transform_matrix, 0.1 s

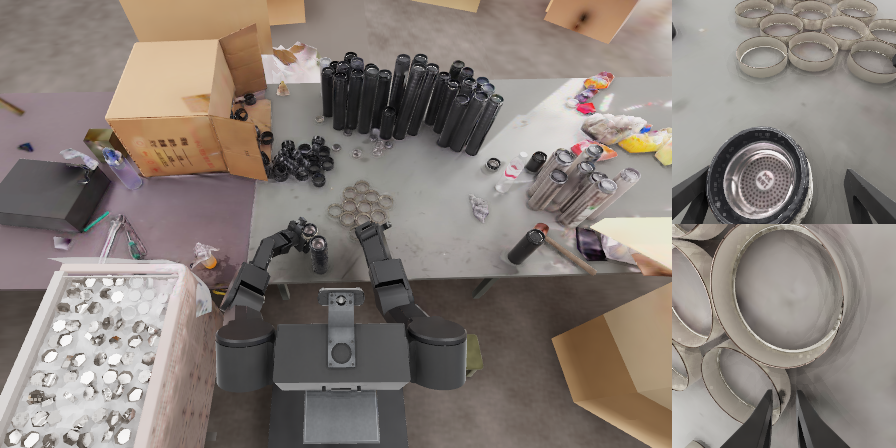R 566 -104 18, 37 21 -91, -79 -45 -42, 15. L 579 110 45, 57 -65 -51, -75 -66 0, 85. Camera -153 15 1311, 52 -1 -85, -1 -100 0
right matrix: 0.496 -0.787 0.367 0.566 -0.868 -0.448 0.213 -0.104 -0.003 -0.424 -0.905 0.018; gripper: 0.015
left matrix: 0.335 -0.752 0.568 0.579 -0.383 -0.659 -0.647 0.110 0.861 -0.001 -0.509 0.045; gripper: 0.085

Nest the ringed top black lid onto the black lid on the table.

right matrix: 0.497 -0.786 0.368 0.567 -0.868 -0.449 0.213 -0.106 -0.002 -0.425 -0.905 0.014; gripper: 0.010
left matrix: 0.323 -0.746 0.582 0.584 -0.379 -0.665 -0.643 0.110 0.867 -0.013 -0.498 0.052; gripper: 0.086
